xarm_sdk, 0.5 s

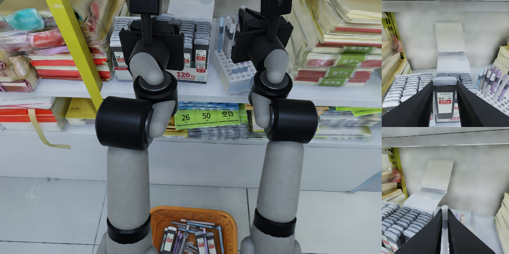R 746 -106 780, 95 30 5, 30 -95 0, 7. L 699 45 787, 99 -9 -9, -9 -100 0, 32. Base. Camera 275 -24 1078, 56 3 -83, 5 -100 0
right.set_servo_cartesian([745.8, -106.3, 779.6, 5.1, -87.0, -167.4])
right.set_gripper_position(67)
left.set_servo_cartesian([699.4, 45.1, 786.8, 178.3, -85.0, -3.7])
left.set_gripper_position(299)
base.move(0.0, 0.0, 0.0)

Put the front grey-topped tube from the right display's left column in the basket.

right.set_servo_cartesian([719.2, -108.7, 791.1, -1.7, -85.7, -160.2])
right.set_gripper_position(31)
left.set_servo_cartesian([651.4, 68.1, 755.3, 177.2, -83.1, -2.9])
left.set_gripper_position(241)
